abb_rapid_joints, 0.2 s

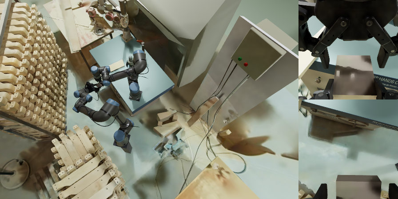R joints -64 -75 -120 -73 90 141, 397 -246 324, 0 0 -100, -90 43 0, 88. L joints -108 -108 -100 -70 37 101, 416 -209 326, -35 -74 -58, -90 43 0, 61. Camera -404 615 2233, 10 -39 -92, -97 -24 0
T_ROB_R: MoveAbsJ [-63.8,-75.5,-119.9,-73.1,90.3,141.4], vmax, fine, tool0;
T_ROB_R: g_MoveTo 87.6;
T_ROB_L: MoveAbsJ [-107.9,-108.2,-100.1,-70.4,37.0,101.2], vmax, fine, tool0;
T_ROB_L: g_MoveTo 60.7;

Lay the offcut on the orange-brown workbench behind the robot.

T_ROB_R: MoveAbsJ [-65.0,-73.2,-115.4,-79.8,90.3,140.2], vmax, fine, tool0;
T_ROB_L: g_MoveTo 20.2;
